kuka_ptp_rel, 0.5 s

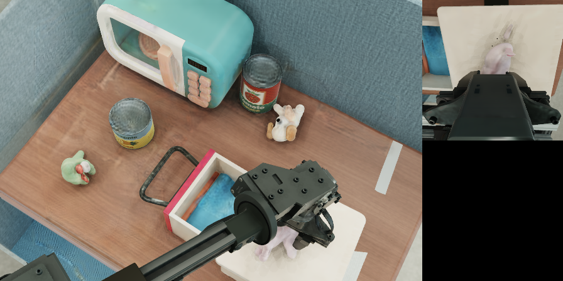R joints -20 6 13 5 71 -25, 292 -95 130, -3 2 -100, 7 -100 -2, 34. Camera 88 -125 765, 36 25 -90, 57 -82 0

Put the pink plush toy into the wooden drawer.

PTP_REL {A1 0.42, A2 0.09, A3 -0.16, A4 0.01, A5 0.42, A6 -0.30}
GRIP(27.0)
